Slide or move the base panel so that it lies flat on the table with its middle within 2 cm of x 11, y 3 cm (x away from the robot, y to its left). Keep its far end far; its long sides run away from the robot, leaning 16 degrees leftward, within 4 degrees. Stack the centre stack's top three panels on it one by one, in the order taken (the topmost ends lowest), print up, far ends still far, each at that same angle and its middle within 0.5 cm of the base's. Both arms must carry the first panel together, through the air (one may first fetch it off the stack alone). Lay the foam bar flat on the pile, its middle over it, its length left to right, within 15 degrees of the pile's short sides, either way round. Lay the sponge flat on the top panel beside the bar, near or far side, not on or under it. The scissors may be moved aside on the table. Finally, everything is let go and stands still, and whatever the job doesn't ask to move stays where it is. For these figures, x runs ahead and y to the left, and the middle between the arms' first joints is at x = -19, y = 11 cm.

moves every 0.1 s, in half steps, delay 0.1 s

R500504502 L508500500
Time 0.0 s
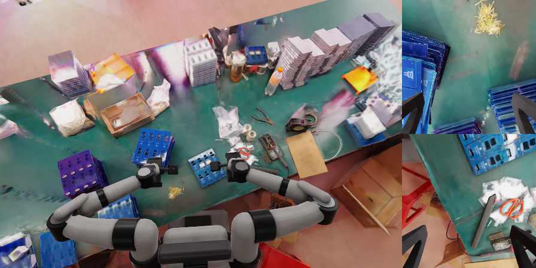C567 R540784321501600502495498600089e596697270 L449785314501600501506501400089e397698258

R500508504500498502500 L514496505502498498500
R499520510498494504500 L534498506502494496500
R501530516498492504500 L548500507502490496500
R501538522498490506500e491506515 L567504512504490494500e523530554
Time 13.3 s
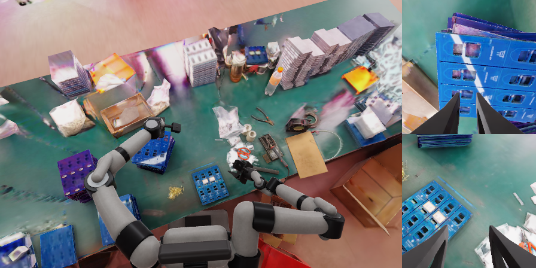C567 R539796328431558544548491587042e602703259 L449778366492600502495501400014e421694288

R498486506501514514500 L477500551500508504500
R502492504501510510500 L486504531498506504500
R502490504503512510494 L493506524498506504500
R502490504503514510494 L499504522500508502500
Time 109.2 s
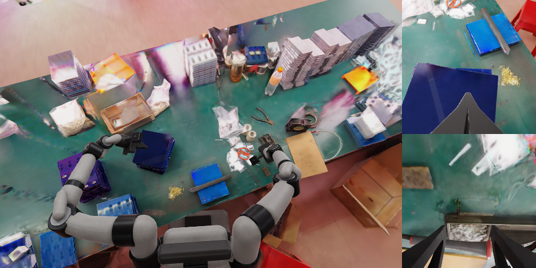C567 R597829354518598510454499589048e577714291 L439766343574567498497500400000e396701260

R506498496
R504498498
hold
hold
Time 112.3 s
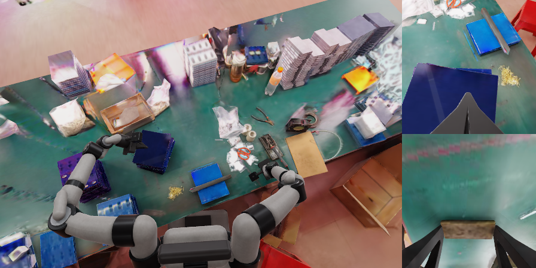C567 R597840334519598509456500590053e583715286 L439766343574567498497500400000e396701260

R498456502
R510438503
R514430501
R512454501
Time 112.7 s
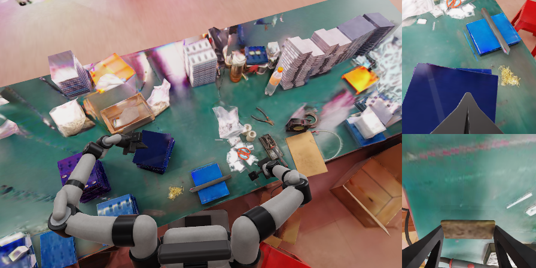C567 R595833334517598510454499589053e584709284 L439766343574567498497500400000e396701260

R510480503
R508496497
R506498494
R506498494
R506500494
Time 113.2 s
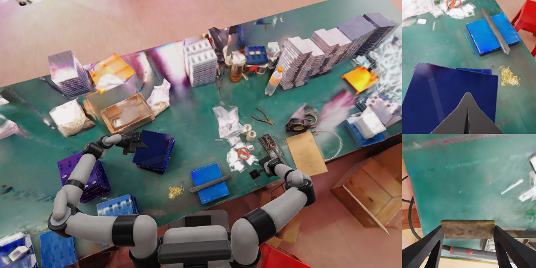C567 R596829334517598510454499589053e585705283 L439766343574567498497500400000e396701260

R504500498
hold
hold
R498492500
R494484500
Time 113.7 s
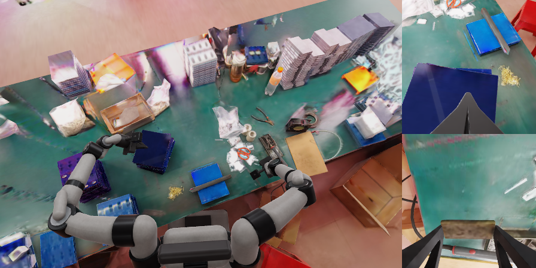C567 R597829334518598510455500589053e586704283 L439766343574567498497500400000e396701260

R476474501500502500500
R462466506
R441468506
R436470504502502500500
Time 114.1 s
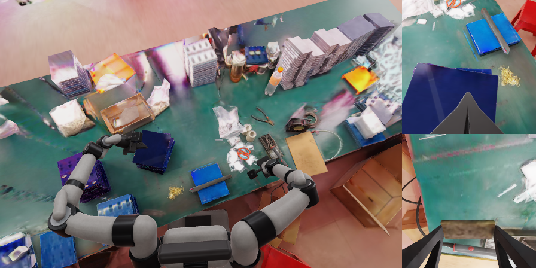C567 R591824333518598509456500590053e586701282 L439766343574567498497500400000e396701260

R444478502
R438482502
R434484502502502500500
R418484503
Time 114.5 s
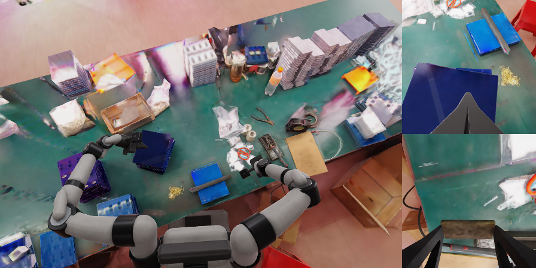C567 R580820332519598509458500591053e585697282 L439766343574567498497500400000e396701260

R418486503
R424488503500500500500
R424488501
R420490503
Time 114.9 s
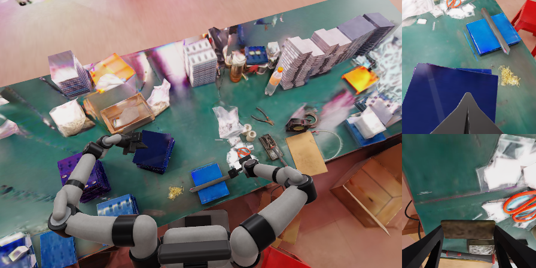C567 R566818332519598508460500592053e582697285 L439766343574567498497500400000e396701260

R416490505502500502500
R415490507
R414494505502500502500
R416498501e478526525
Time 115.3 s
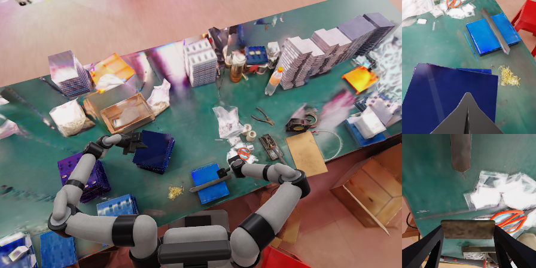C567 R551816331520598509461500592053e578698289 L439766343574567498497500400000e396701260

R414500499500500502500e476530525
R414506493
R416508495498500502500
R412506497
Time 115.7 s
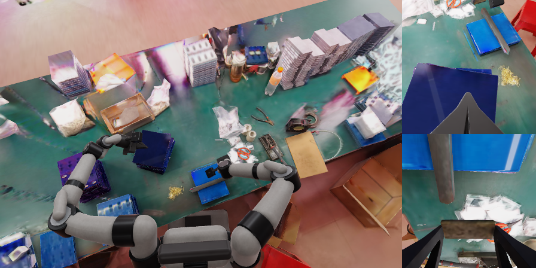C567 R537816331521597509463500593053e572703294 L439766343574567498497500400000e396701260

R414512497500500504500
R418518495500502502500
R424522497
R430538498500502502500
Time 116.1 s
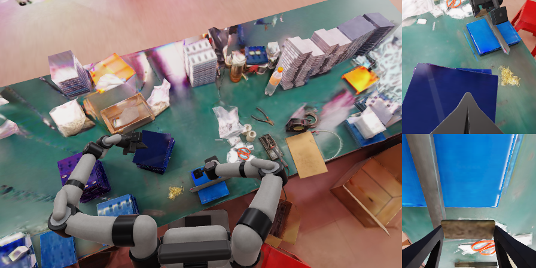C567 R521818330520598508464500593053e564710299 L439766343574567498497500400000e396701260

R440550498
R462540496
R478532501
R487534511504502502500
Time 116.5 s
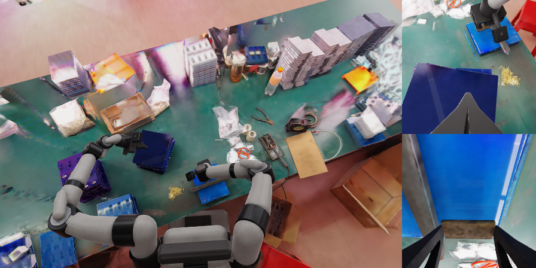C567 R513826328520598506465501594053e557718301 L439766343574567498497500400000e396701260

R491534509
R488526501
R486516505
R488512507
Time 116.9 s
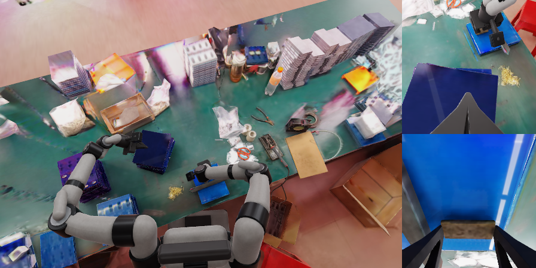C567 R513831329521598506467501594053e555722301 L439766343574567498497500400000e396701260

R488506507
R488502507
R488500507502498504514
R490500507502498502513
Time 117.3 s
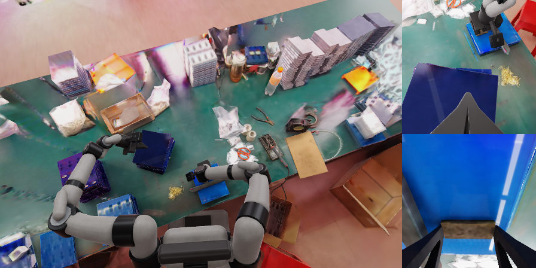C567 R513832329521598506467501594055e555723301 L439766343574567498497500400000e396701260

R489500509502498502508
R491500509
R492500503
R496500502
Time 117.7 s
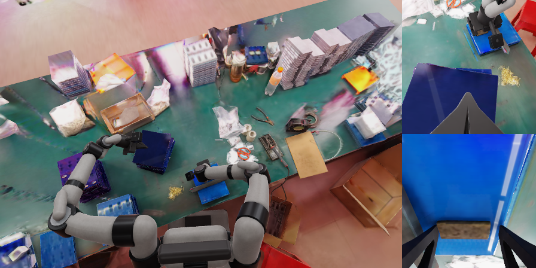C567 R512832330520598507466500594065e555723301 L439766343574567498497500400000e396701260

R496498502
R498494502
R498486500
R500480500
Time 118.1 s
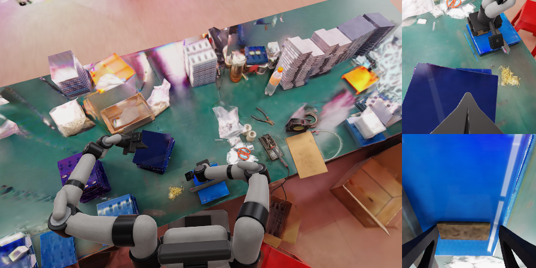C567 R512832330520598507466500594065e555723301 L439766343574567498497500400000e396701260

R500468502
R510462505
R512474503
R510488501
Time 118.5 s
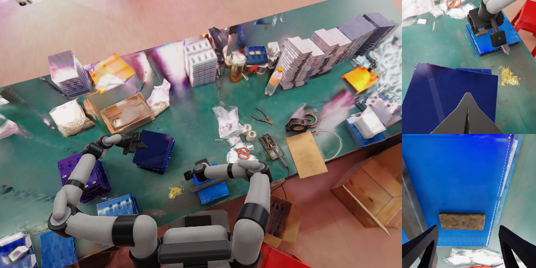C567 R510827330518598508465499594065e556720301 L439766343574567498497500400000e396701260

R510498497
R508498497
R508496497
R508498497
R506498498
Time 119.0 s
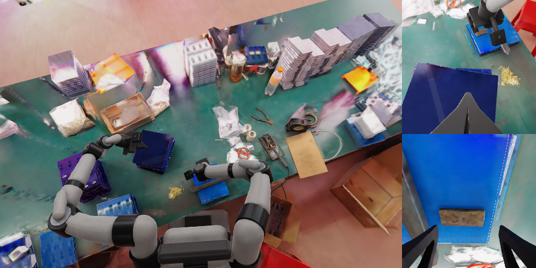C567 R511827330519598508465499594065e556720301 L439766343574567498497500400000e396701260

R504498500
hold
hold
hold
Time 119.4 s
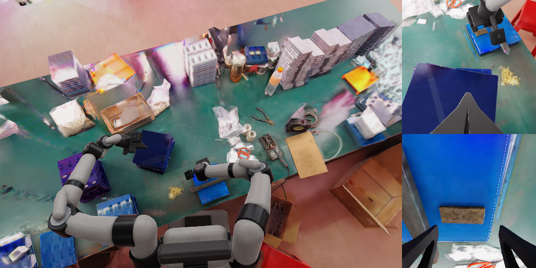C567 R511826330519598508466499594065e556719301 L439766343574567498497500400000e396701260

R504492498
R508484500
R518462503
R526446504
R536428506
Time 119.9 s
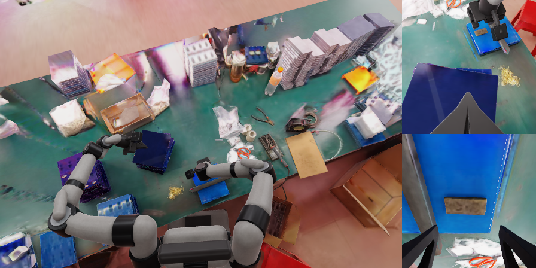C567 R513821330519598507465500594065e559714301 L439766343574567498497500400000e396701260

R546420507
R542428507
R532440508
R516470501
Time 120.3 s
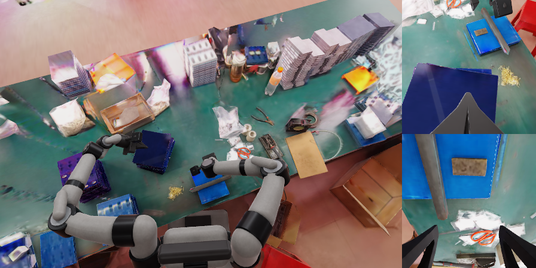C567 R520806331520598508466499594065e565702298 L439766343574567498497500400000e396701260

R506492498
R500504496
R498506494
R498506494
R498506494
R498504496
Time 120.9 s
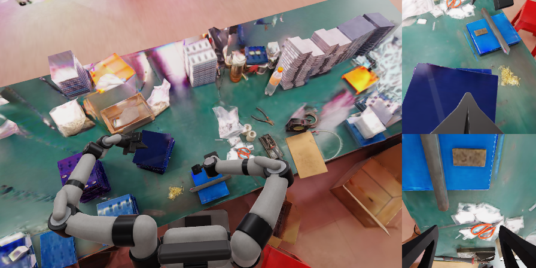C567 R522803331520598508466499594065e567698297 L439766343574567498497500400000e396701260

hold
hold
hold
hold
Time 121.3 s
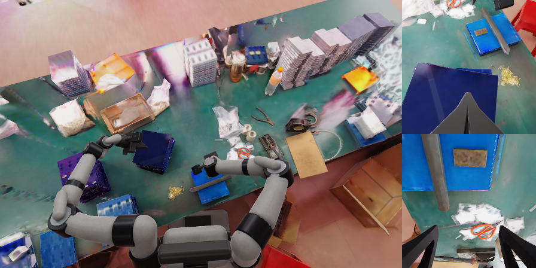C567 R522803331520598508466499594065e567698297 L439766343574567498497500400000e396701260

hold
hold
hold
hold
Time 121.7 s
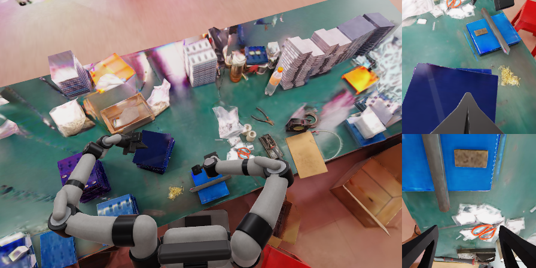C567 R522804331520598508466499594065e567699297 L439766343574567498497500400000e396701260

hold
hold
hold
hold
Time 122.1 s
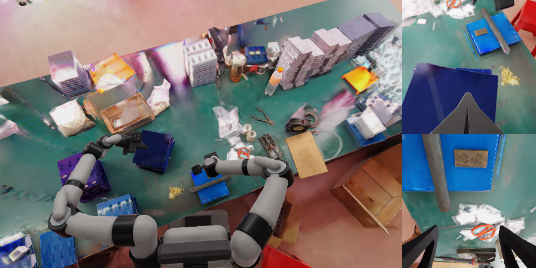C567 R522804331520598508466500594065e567699297 L439766343574567498497500400000e396701260

done
